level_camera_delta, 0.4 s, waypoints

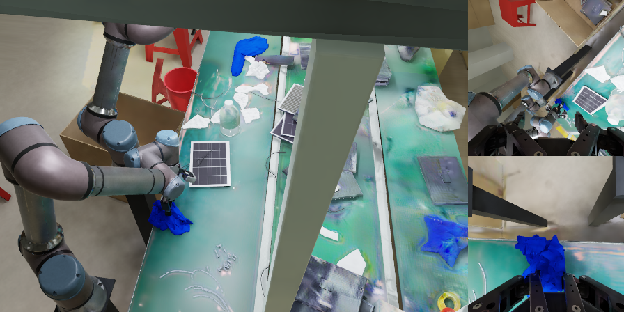R -241 1287 743, -5 93 -37, 13 37 92, 33. L -203 922 1355, -36 53 -77, 75 65 9, 87. Camera 1320, 0 79 61, 100 0 0

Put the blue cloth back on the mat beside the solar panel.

R525501499500500500467 L500500500500500500501
